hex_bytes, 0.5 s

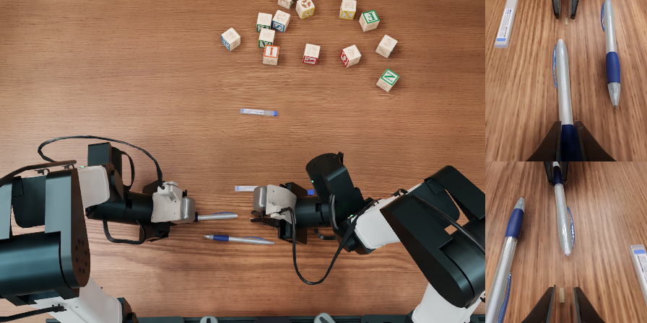R 33 885 184, -83 56 4, 6 2 100, 14. L -93 883 183, 80 60 -1, 0 -1 -100, 11. Camera 898, 0 95 32, 100 0 0

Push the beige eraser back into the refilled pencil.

80A7FF7FD8058057F8FFF800800800800800800EC4
